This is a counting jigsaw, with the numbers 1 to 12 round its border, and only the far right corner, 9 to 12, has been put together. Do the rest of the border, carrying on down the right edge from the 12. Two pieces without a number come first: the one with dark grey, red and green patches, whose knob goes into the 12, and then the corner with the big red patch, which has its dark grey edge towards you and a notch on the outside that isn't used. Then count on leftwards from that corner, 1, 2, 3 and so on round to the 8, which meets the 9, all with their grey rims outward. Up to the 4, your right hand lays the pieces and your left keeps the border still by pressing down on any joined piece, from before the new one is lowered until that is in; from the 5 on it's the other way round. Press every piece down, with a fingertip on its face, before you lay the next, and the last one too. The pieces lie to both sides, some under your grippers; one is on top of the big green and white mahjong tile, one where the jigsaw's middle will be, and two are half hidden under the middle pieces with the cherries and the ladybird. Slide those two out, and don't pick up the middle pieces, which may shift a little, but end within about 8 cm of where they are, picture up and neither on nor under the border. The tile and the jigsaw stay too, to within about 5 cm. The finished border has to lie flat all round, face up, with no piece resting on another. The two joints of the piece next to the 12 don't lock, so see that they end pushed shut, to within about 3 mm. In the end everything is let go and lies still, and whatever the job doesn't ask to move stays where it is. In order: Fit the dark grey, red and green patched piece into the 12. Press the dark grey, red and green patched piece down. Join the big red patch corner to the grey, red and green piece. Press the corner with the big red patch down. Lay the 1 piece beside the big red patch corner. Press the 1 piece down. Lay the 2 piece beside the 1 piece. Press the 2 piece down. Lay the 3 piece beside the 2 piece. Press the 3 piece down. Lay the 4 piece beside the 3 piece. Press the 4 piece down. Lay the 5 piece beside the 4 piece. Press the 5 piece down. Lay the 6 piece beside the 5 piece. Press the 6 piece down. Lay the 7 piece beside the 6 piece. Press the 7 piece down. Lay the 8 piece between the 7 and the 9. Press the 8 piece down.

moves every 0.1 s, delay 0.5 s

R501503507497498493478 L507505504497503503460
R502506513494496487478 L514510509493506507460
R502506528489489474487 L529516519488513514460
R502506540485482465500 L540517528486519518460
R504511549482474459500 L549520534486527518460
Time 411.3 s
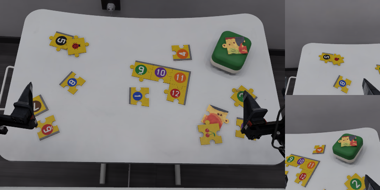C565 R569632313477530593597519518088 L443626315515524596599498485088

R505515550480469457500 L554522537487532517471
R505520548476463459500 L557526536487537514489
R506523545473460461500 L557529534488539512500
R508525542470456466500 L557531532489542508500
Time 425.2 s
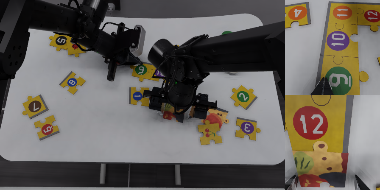C565 R530677317500600494598499480065 L508676355577563491485505401000

R493497509503500504460 L494513493497499506500
R492499506502500504460 L494513493497499506500
R492502502500500504460 L494513493497499506500
R492504499499500504468 L494513493497499506500
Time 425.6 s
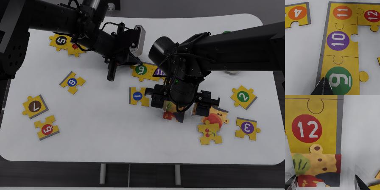C565 R532675319503600496598496480065 L508676355577563491485505401000

R492504497498500504480 L494513493497499506500
R493505496498500504500 L494513493497499506500
R495506494498500504500 L494513493497499506500
R495508493498500504500 L494513493497499506500
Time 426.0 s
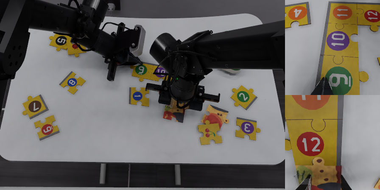C565 R533676323503600502598497479027 L508676355577563491485505401000

R496510492497500504500 L494513493497499506500
R496510492497500503500 L494513493497499506500
R496510492497500503500 L494513493497499506500
R496510492497500503500 L494513493497499506500
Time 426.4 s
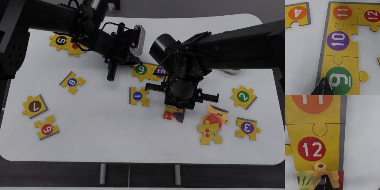C565 R532677324503600503598498479000 L508676355577563491485505401000

R496510492497500503500 L494513493497499506500
R496510492496500503500 L494513493497499506500
R496510492496500503500 L494513493497499506500
R496510492496500503500 L494513493497499506500
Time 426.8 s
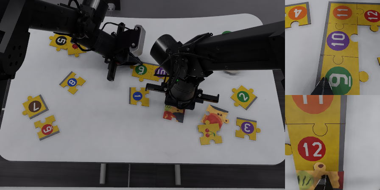C565 R532677324502600504598499479000 L508676355577563491485505401000

R496510492497500503500 L494513493497499506500
R496510492497500503500 L494513493497499506500
R496510492496500503500 L494513493497499506500
R496510492496500503500 L494513493497499506500
R496510492496500503500 L494513493497499506500
R496510492496500503500 L494513493497499506500
R496510492496500503500 L494513493497499506500
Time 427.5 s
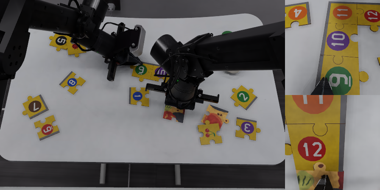C565 R532677324502600504598499479000 L508676355577563491485505401000

R494505494496500503500 L494513493497499506500
R492499496496500503500 L494513493497499506500
R493493496497500503500 L494513493497499506500
R493487496497500504500 L494513493497499506500
R496484495497492503540 L494513493497499506500
R498481496498485504540 L494513493497499506500
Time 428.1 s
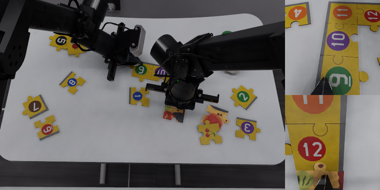C565 R532677324502600504598499479000 L508676355577563491485505401000

R502484496498468504540 L494513493497499506500
R507487496497455503535 L494513493497499506500
R511491495497444503522 L494513493497499506500
R512492495497439503509 L494513493497499506500
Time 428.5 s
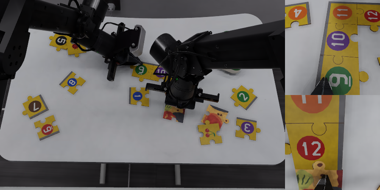C565 R533676323503600502598497479000 L508676355577563491485505401000

R512493496497436504500 L494513493497499506500
R510494497498436504500 L494513493497499506500
R510495497498436504500 L494513493497499506500
R509495497498436504500 L494513493497499506500
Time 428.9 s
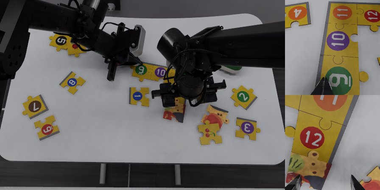C565 R537672323504600502598496521060 L508676355577563491485505401000

R510494498498435505500 L494513493497499506500
R510494498497435505500 L494513493497499506500
R509495497497435505500 L494513493497499506500
R509496496498435505500 L494513493497499506500
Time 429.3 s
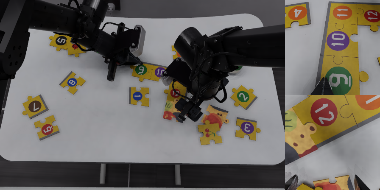C565 R545671323504600501557497582065 L508676355577563491485505401000

R507496496498440505500 L494513493497499506500
R505495498498445505500 L494513493497499506500
R500495498498460505500 L494513493497499506500
R497496497498472506500 L494513493497499506500
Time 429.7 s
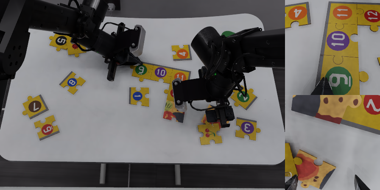C565 R552671323505600501483500598065 L508676355577563491485505401000

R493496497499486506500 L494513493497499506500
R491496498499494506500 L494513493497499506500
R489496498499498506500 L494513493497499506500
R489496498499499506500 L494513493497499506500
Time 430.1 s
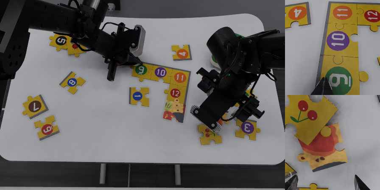C565 R559671322505600501424504565065 L508676355577563491485505401000

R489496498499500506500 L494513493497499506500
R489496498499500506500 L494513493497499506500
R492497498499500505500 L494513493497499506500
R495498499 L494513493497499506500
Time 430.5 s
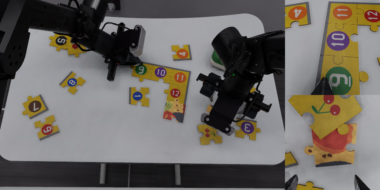C565 R560671322505600501414504550065 L508676355577563491485505401000

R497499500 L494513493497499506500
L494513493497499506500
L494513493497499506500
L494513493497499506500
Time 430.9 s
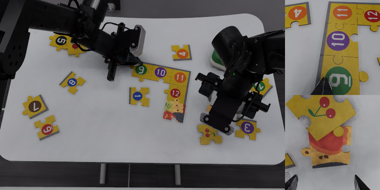C565 R558670322502600501413501550065 L508676355577563491485505401000

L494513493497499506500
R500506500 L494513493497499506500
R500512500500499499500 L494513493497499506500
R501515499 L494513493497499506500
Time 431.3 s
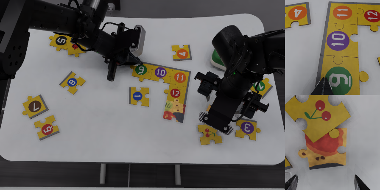C565 R557670322500600501413500550065 L508676355577563491485505401000

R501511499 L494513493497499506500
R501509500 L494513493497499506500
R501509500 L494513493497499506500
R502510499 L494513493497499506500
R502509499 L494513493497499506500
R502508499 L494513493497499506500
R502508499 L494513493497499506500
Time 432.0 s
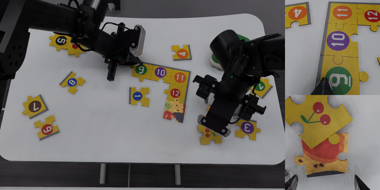C565 R557673322500600500413500550065 L508676355577563491485505401000

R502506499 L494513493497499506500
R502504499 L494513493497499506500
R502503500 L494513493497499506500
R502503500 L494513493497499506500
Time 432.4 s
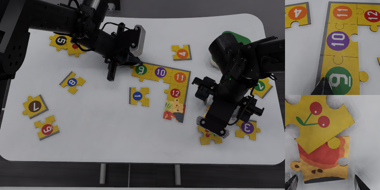C565 R557676322500600500413500549065 L508676355577563491485505401000

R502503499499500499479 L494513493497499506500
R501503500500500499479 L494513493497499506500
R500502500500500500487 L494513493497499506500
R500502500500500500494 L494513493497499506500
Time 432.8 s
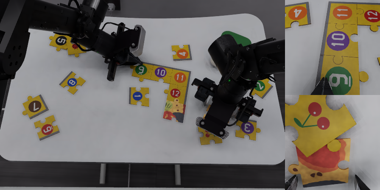C565 R557677322500600500413499549065 L508676355577563491485505401000

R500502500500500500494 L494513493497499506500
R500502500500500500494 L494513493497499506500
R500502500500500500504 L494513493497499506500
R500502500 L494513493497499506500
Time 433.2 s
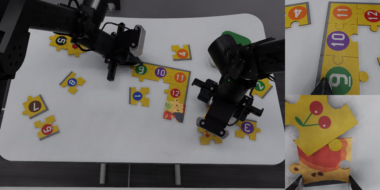C565 R557677322501600500413500549050 L508676355577563491485505401000

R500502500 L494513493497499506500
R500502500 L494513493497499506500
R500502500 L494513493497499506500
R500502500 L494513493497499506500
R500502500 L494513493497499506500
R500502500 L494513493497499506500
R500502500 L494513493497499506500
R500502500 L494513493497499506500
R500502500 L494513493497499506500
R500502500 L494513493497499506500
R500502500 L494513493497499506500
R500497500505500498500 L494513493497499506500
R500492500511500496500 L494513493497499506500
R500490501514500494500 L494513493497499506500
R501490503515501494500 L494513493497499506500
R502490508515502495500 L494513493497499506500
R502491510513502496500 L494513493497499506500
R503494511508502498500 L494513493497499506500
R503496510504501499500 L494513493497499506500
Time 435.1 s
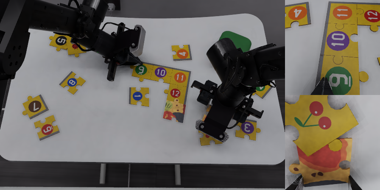C565 R557676321503600508412499548050 L508676355577563491485505401000

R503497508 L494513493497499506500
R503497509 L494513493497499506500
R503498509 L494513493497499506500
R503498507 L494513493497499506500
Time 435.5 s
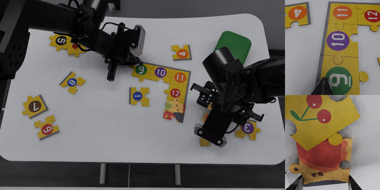C565 R558674322509597522412497548050 L508676355577563491485505401000

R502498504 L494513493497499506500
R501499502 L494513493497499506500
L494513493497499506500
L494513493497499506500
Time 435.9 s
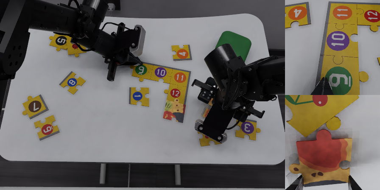C565 R558673325509596525413496549050 L508676355577563491485505401000

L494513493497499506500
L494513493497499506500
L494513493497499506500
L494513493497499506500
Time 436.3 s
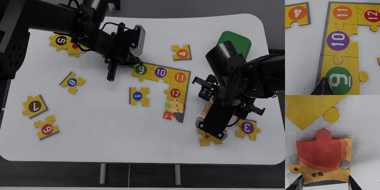C565 R559673326509596525413496548050 L508676355577563491485505401000

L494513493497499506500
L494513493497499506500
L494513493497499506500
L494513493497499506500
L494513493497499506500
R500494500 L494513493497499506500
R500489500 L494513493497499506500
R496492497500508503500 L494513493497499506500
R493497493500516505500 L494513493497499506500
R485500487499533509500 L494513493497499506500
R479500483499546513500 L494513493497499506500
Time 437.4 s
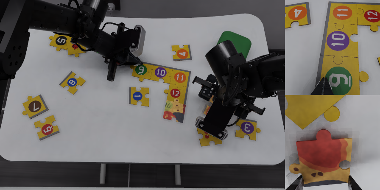C565 R559673327510596525413496549050 L508676355577563491485505401000

R475500479499557516500 L494513493497499506500
R473502476498563516500 L494513493497499506500
R472502475497566516500 L494513493497499506500
R472502475497567515500 L494513493497499506500
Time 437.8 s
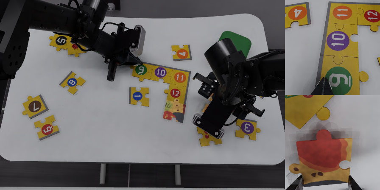C565 R558670326509596524417494555050 L508676355577563491485505401000

R472502475496567513500 L494513493497499506500
R472502476495568512500 L494513493497499506500
R472502476495568511500 L494513493497499506500
R473501475494568509500 L494513493497499506500
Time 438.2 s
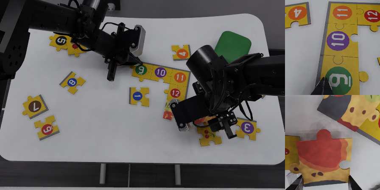C565 R550670320508598519466485593050 L508676355577563491485505401000

R472503475494568508500 L494513493497499506500
R472504475493568506500 L494513493497499506500
R475507477493564504500 L494513493497499506500
R477508479493559503500 L494513493497499506500
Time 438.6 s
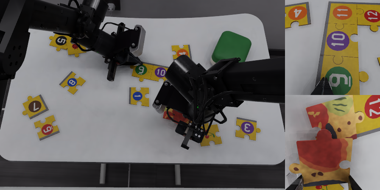C565 R539670311504599510554489584050 L508676355577563491485505401000

R483511485495543502500 L494513493497499506500
R488512490497529501500 L494513493497499506500
R493510498499515501500 L494513493497499506500
R497509503499507501500 L494513493497499506500
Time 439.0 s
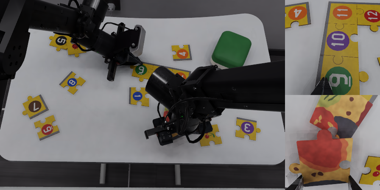C565 R531670303501600503596498528050 L508676355577563491485505401000

R499506505499503501500 L494513493497499506500
R499505504 L494513493497499506500
R498503502 L494513493497499506500
R498502500 L494513493497499506500
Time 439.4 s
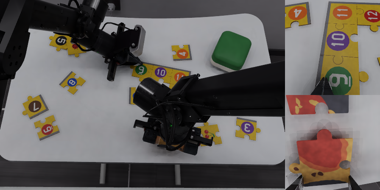C565 R525674297499600497596500473050 L508676355577563491485505401000

R499502499 L494513493497499506500
R499501499 L494513493497499506500
R498501499 L494513493497499506500
R499501499 L494513493497499506500
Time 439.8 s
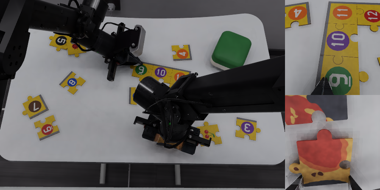C565 R525676298499600497594500467050 L508676355577563491485505401000

L494513493497499506500
L494513493497499506500
L494513493497499506500
L494513493497499506500
L494513493497499506500
L494513493497499506500
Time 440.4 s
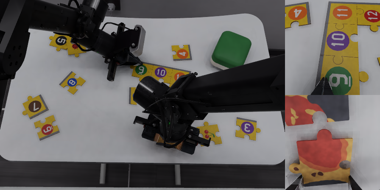C565 R524677298499600497594500467050 L508676355577563491485505401000

L494513493497499506500
R500502500 L494513493497499506500
R501503501500498500500 L494513493497499506500
R501502503 L494513493497499506500
R501501504 L494513493497499506500
R501501505 L494513493497499506500
R502501505 L494513493497499506500
R502500505 L494513493497499506500
R502500505 L494513493497499506500
R503500505 L494513493497499506500
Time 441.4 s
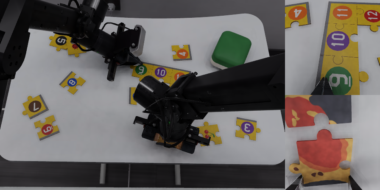C565 R524677299498600496595500468050 L508676355577563491485505401000

R503500504 L494513493497499506500
R502500502 L494513493497499506500
L494513493497499506500
L494513493497499506500
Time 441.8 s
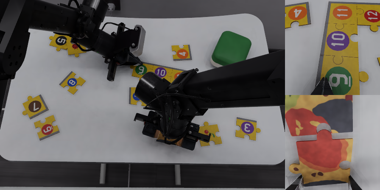C565 R525677301498600497595501468050 L508676355577563491485505401000

L494513493497499506500
L494513493497499506500
L494513493497499506500
L494513493497499506500
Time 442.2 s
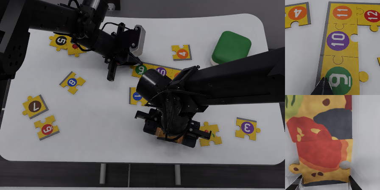C565 R525677302498600496595501469050 L508676355577563491485505401000

L494513493497499506500
L494513493497499506500
L494513493497499506500
L494513493497499506500
L494513493497499506500
L494513493497499506500
R501500501501500500516 L494513493497499506500
R501499501501500500516 L494513493497499506500
R500499500500500500511 L494513493497499506500
R498498499 L494513493497499506500
R498493498 L494513493497499506500
R498489497 L494513493497499506500
R498488498 L494513493497499506500
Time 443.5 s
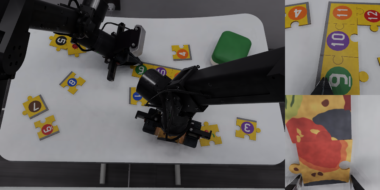C565 R526677302499600497595500469059 L508676355577563491485505401000

R498490499 L494513493497499506500
R500494504501501500500 L494513493497499506500
R502497509 L494513493497499506500
R504499514502500500496 L494513493497499506500
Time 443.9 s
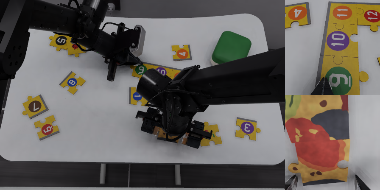C565 R526677302499600497595500469065 L508676355577563491485505401000

R505501516503499499500 L494513493497499506500
R504504513502499499460 L494513493497499506500
R502506510502499500460 L494513493497499506500
R500507506501500500460 L494513493497499506500
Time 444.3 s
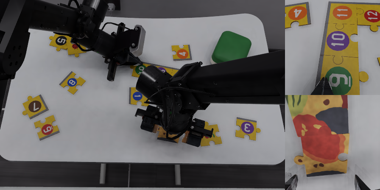C565 R526673303499600497595500469065 L508676355577563491485505401000

R499508503501500500471 L494513493497499506500
R499508501500500500484 L494513493497499506500
R499508501 L494513493497499506500
R501508499 L494513493497499506500
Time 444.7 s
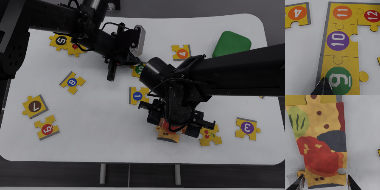C565 R527674308500600500595500468039 L508676355577563491485505401000

R502508498 L494513493497499506500
R503509497 L494513493497499506500
R503509497 L494513493497499506500
R503509497 L494513493497499506500
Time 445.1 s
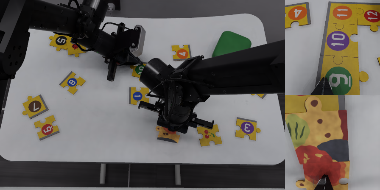C565 R527677309500600500595500469000 L508676355577563491485505401000

R503508497 L494513493497499506500
R503508497 L494513493497499506500
R503508497 L494513493497499506500
R503508497 L494513493497499506500
